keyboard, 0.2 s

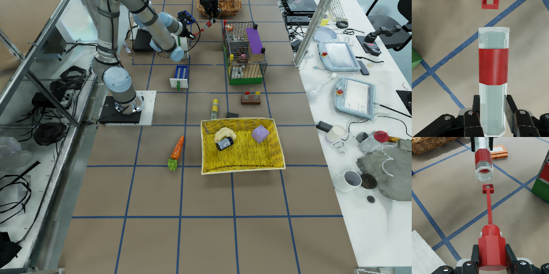R -87 873 1260, 44 70 56, 78 0 -63, 31. L 45 866 1435, 0 100 -1, -80 0 60, 30. Camera 979, 0 87 50, 100 0 0

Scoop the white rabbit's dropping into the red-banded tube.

R> d14 f4 w4 e10 j1 x30 L> a20 f16 w15 q10 x30
